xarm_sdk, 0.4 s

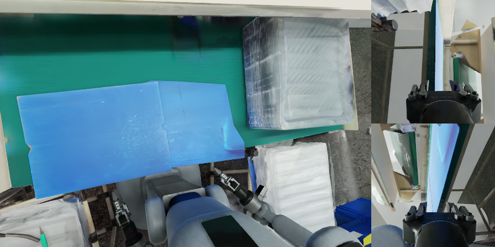R 93 -171 19, 76 64 -13, -10 -9 -99, 46. L 74 237 19, 95 26 -14, 14 4 99, 51. Camera 325 154 824, -3 -26 -96, -11 -96 27
right.set_servo_cartesian([92.6, -171.3, 19.0, -97.8, -0.1, -49.6])
right.set_gripper_position(386)
left.set_servo_cartesian([74.3, 237.1, 19.5, 98.2, -0.1, 105.2])
left.set_gripper_position(429)

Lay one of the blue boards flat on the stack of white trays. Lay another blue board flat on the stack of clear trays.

right.set_servo_cartesian([124.1, -146.9, 0.7, -95.8, 0.0, -49.6])
right.set_gripper_position(254)
left.set_servo_cartesian([106.5, 246.5, 1.0, 96.3, -0.2, 105.7])
left.set_gripper_position(262)
